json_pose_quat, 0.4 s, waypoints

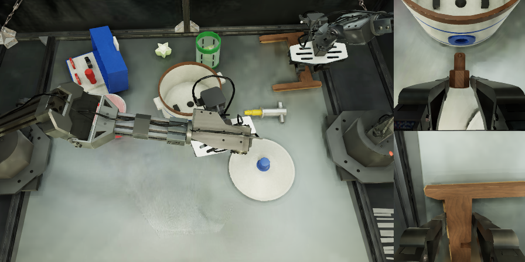R 242 -348 27, 21 2 -98, -5 100 1, 34. L 17 -63 46, 43 19 -88, 40 -92 -1, 26. Camera -317 -14 778, 44 -1 -90, -3 -100 0
{"right": {"position": [0.242, -0.348, 0.027], "rotation": [0.104, -0.022, 0.994, 0.006], "gripper": 0.034}, "left": {"position": [0.017, -0.063, 0.046], "rotation": [0.053, -0.951, -0.195, -0.236], "gripper": 0.026}}

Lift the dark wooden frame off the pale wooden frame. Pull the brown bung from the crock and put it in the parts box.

{"right": {"rotation": [0.105, -0.023, 0.994, 0.005], "gripper": 0.000}, "left": {"position": [0.016, -0.006, 0.200], "rotation": [0.081, -0.983, -0.017, -0.165], "gripper": 0.000}}
